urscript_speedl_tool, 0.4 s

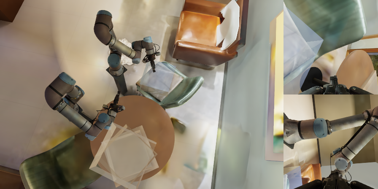R -194 1511 489, 27 6 96, 13 -99 3, 1. L 117 1633 748, 21 69 -69, 11 -72 -68, 0. Camera 1799, 0 95 30, 100 0 0

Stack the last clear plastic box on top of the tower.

speedl(in_tool([-0.098, -0.193, 0.202, 0.65, 0.54, -0.83]), a=5) # right
rq_move(254) # right
speedl(in_tool([0.099, -0.205, -0.033, 0.07, 0.19, -0.55]), a=5) # left
rq_move(255) # left
